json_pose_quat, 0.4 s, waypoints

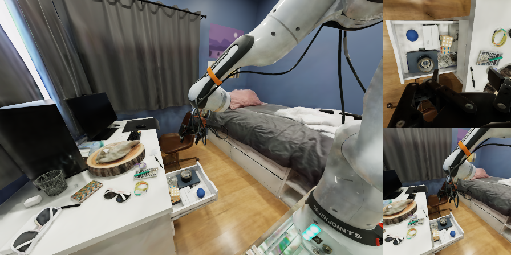R 487 263 201, 7 31 -95, 6 95 32, 88. Camera 1 476 523, 83 -40 -39, -44 -90 -1
{"arm": {"position": [0.487, 0.263, 0.201], "rotation": [0.030, 0.036, 0.986, 0.160], "gripper": 0.088}}

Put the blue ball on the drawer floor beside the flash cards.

{"arm": {"position": [0.487, 0.263, 0.203], "rotation": [0.036, 0.031, 0.985, 0.163]}}
